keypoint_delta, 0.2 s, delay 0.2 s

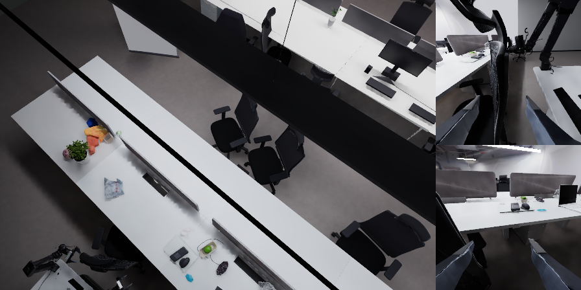R -840 2979 40, 79 11 60, 61 0 -79, 88. L -1346 2959 235, 90 9 -43, -44 8 -89, 72. Camera 3120, 1 89 45, 100 -1 0

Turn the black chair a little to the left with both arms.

R502499529501497500501496500 L537504482502500504498501496
